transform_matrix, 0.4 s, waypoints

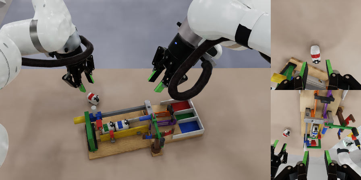R 487 -22 232, -21 51 -84, -93 -38 1, 40. L 601 217 91, -14 -22 -96, 84 -54 0, 46. Camera -13 47 836, 62 -1 -79, -2 -100 0
right matrix: 0.311 -0.927 -0.211 0.487 -0.775 -0.376 0.508 -0.022 -0.550 0.005 -0.835 0.232; gripper: 0.040
left matrix: 0.518 0.844 -0.140 0.601 0.814 -0.536 -0.223 0.217 -0.263 0.001 -0.965 0.091; gripper: 0.046

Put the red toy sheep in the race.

right matrix: 0.311 -0.927 -0.210 0.487 -0.775 -0.375 0.508 -0.022 -0.550 0.005 -0.835 0.232
left matrix: 0.532 0.834 -0.148 0.592 0.806 -0.552 -0.211 0.210 -0.258 -0.007 -0.966 0.042
